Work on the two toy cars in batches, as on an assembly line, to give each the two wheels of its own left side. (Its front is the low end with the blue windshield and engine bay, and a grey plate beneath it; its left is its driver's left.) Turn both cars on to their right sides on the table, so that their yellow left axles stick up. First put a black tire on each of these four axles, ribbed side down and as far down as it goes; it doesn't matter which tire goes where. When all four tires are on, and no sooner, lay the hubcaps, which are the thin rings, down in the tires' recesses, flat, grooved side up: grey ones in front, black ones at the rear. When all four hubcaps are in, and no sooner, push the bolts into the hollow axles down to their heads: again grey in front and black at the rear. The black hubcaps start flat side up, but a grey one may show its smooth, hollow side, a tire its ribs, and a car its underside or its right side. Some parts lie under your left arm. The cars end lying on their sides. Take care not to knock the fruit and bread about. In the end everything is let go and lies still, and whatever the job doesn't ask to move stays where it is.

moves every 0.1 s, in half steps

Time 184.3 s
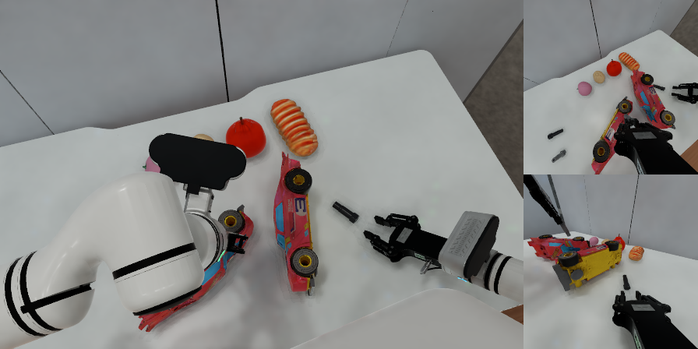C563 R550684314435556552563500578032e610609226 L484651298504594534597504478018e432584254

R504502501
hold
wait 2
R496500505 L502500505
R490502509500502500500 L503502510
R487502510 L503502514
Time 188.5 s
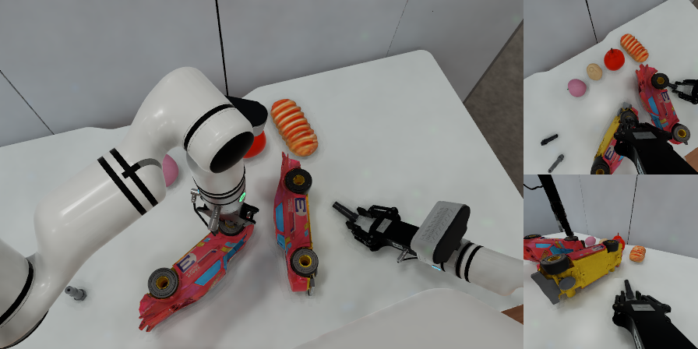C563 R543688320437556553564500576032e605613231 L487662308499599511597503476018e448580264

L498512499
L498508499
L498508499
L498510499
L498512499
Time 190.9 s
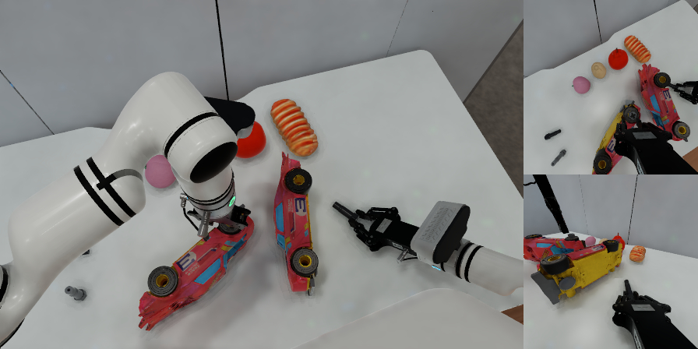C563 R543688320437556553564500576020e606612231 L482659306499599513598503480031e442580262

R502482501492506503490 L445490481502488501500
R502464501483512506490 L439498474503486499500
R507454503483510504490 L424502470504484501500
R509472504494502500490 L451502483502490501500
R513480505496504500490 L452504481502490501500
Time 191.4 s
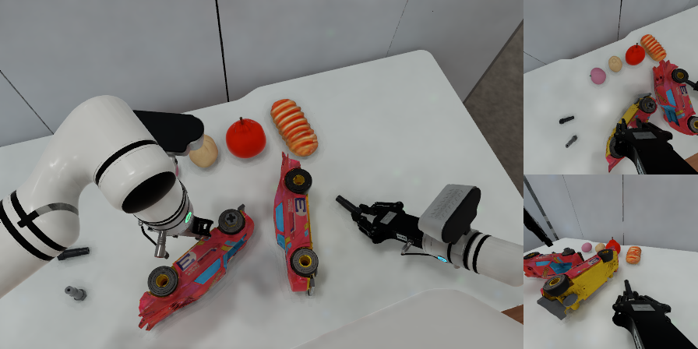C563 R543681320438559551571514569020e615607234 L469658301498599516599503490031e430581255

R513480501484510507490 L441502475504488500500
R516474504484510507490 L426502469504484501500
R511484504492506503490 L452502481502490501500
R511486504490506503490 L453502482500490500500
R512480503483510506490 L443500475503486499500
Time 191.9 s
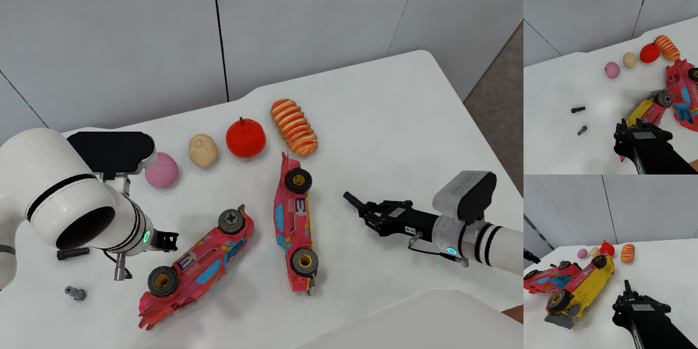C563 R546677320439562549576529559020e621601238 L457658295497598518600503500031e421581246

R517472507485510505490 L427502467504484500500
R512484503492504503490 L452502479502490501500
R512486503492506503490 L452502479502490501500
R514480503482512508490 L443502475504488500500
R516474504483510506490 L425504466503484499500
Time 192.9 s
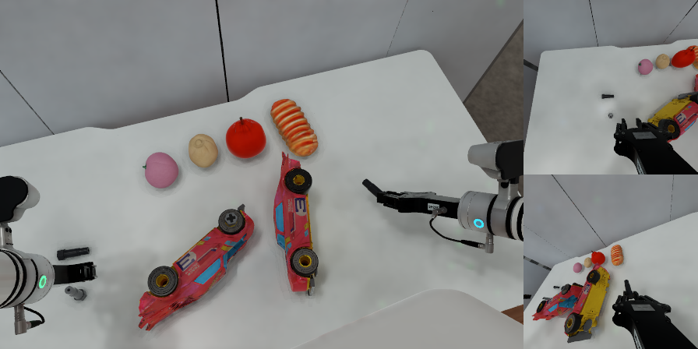C563 R552667322441568544581549533020e628591243 L429658284494597524598501521031e406578220

R507482503490508503490 L458516475502490501500
R510478502482514508490 L451526476503488499500
R511474504485512505490 L441530470503486499500
R508476501483512504490 L466546482503492499500
R506476502483512504490 L487566489
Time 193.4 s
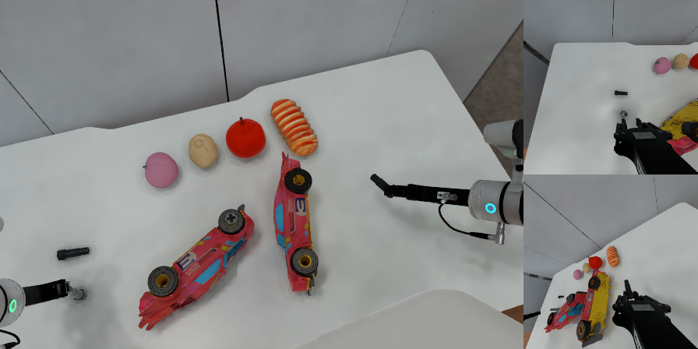C563 R554662322442571541580558514020e630587246 L419666280493596526596500528031e406580210

R507474505483514504490 L504574495
R503484503491508501490 L504544500
R500480504488510502490 L506514500
R499472504478520506490
R494464509476524506490
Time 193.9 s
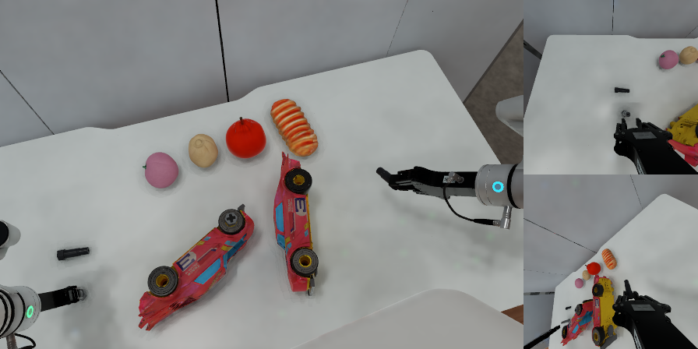C563 R554656323445574537577563490020e631583251 L420674279493596526596499528031e408584209

R489468506477522504490
R482470508477522504490
R477472508477524504490
R470474510478522502490
R467476508478522502490
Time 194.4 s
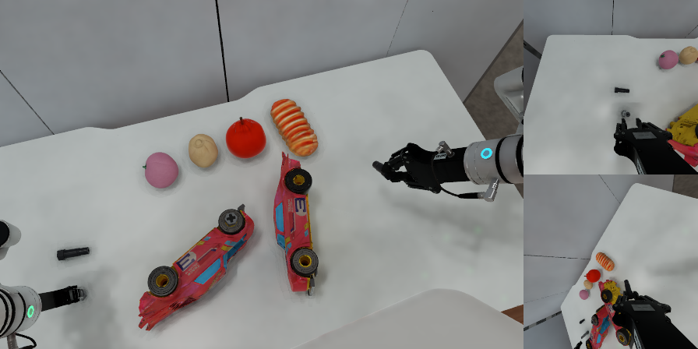C563 R549650325450581532568559456020e629581262 L420674279493596526596499528031e408584209

R463480511480524503490e472508555
R460484510480524503490e465512557
R454488508478526502490
R454490508478526500490
R452492507480524501490
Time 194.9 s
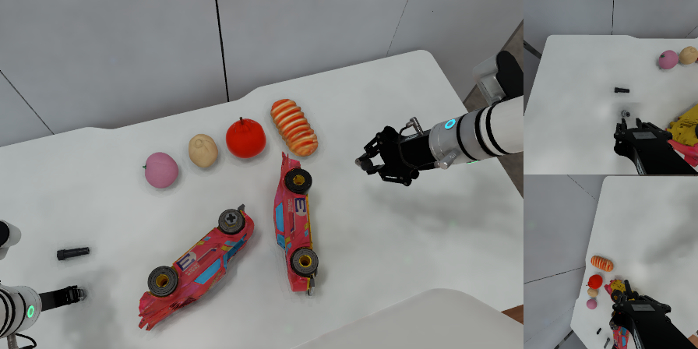C563 R539647327456586526551548428020e619582277 L420674279493596526596499528031e408584209

R451492509480526501490
R450496506479528498490
R446494507481528499490
R445494504481526499490
R445496504481526499490
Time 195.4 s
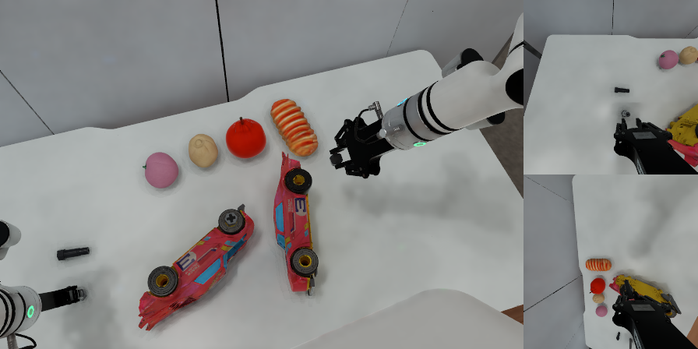C563 R527646329463591521527532409020e604582290 L420674279493596526596499528031e408584209

R445498504482528497490
R445498502482530497490
R444498501482530497490
R445500502482528497490
R464500499490514498490
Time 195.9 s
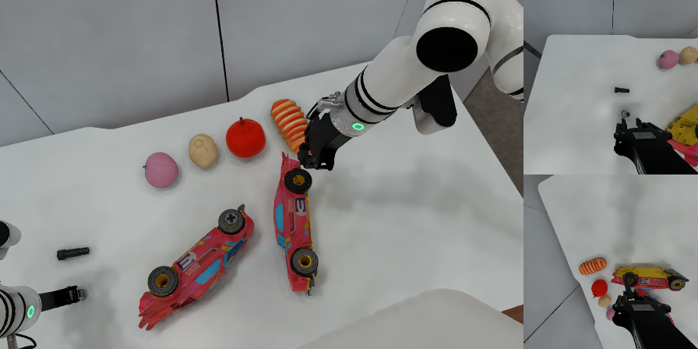C563 R515646330470594514502516401020e586580298 L420674279493596526596499528031e408584209

R471502497490512498490
R474504501489520496490
R468502498490518498490
R477500498494510498490e465504501
R487504499494510498490
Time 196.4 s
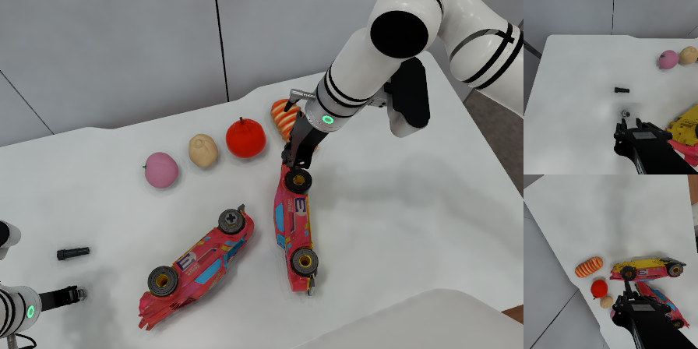C563 R509647330474596511488508401020e576579300 L420674279493596526596499528031e408584209

R486508499494510500490
R487508499494512498490
R485506500494512498490
R486508499494510498490
R490508498494508498490
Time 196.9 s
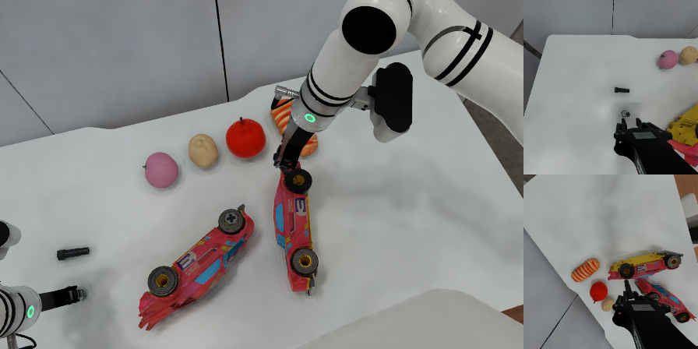C563 R506649330477597508478503403020e571579300 L420674279493596526596499528031e408584209

R494504500
hold
hold
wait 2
R505500498 L499506502
R510500495 L498510506
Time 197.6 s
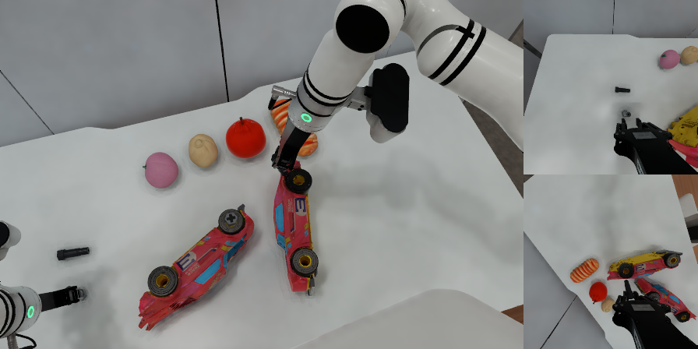C563 R506650330477597508477503403020e570579300 L419675279493597525596499528031e408585210

R517502496 L498510510
R517502496499502502490 L501508513
R517502496 L501510513
R518504498 L501510513
R518504498 L499508513
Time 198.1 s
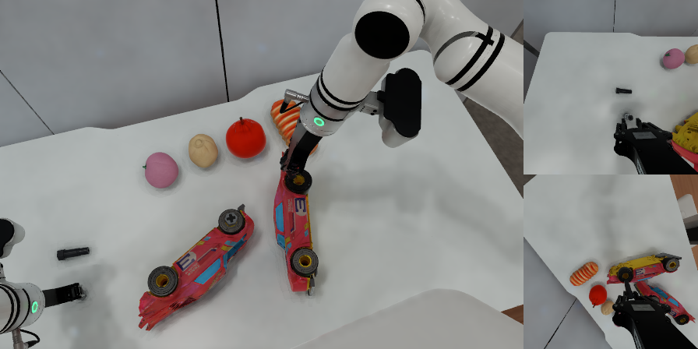C563 R509650329477597508477502403020e574581299 L418678281493597525596499528031e409586211

R517502496 L501508513
R512502496 L500510511
R509504499 L503512510
R509504499 L502512507
R509504499 L503512508
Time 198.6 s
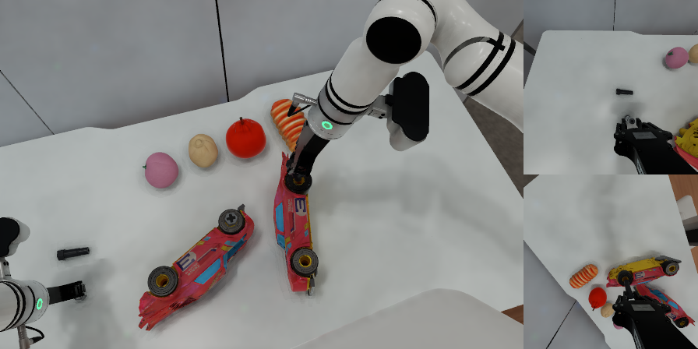C563 R512651328476597507477502403020e576582299 L418681283493597525596499528031e410588212

R508504501 L501510509
R506506502 L503504508
R504508501 L502500505
R502508501 L503500503
R500508500 L503498503
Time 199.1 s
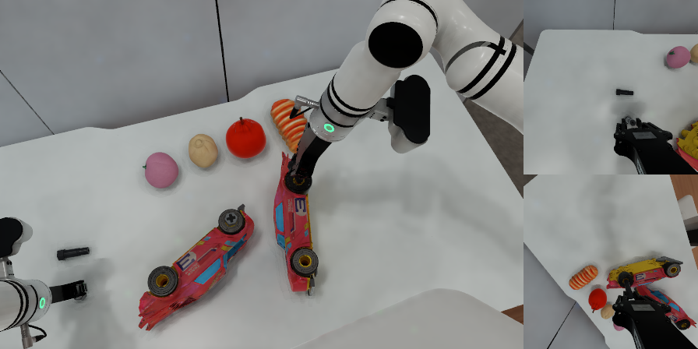C563 R512652328476597508477502403020e577583298 L418682283493597525596499528031e410589213

R499506502 L501498503
R499504502 L501498503
R499502502501500503490
R497502501
R504504500504500512490
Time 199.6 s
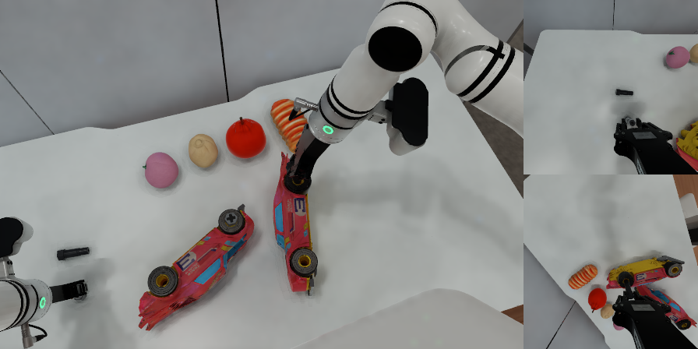C563 R511653328474596508477502403020e579584297 L418682283493596525596499528031e410589213

R508502501505500521490
R519508501505502521490
R518510498505502521490
R516510498503502519490
R515514500502502512490
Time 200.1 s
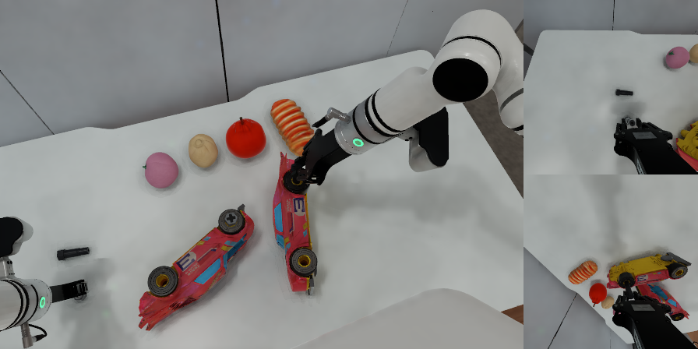C563 R514655328457590512477502403020e592592291 L418682283493596526596499528031e410588213

R511514500502502507490
R507512498500500506490
R504512500
R503514499
R501514498
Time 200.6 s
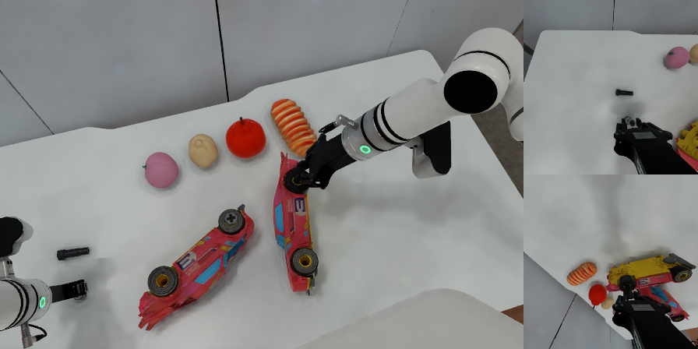C563 R515658328454588512477502403020e595594288 L418682283493596526596499528031e410588213

R503516499
R502516501
R504514501
R504514500
R503516499
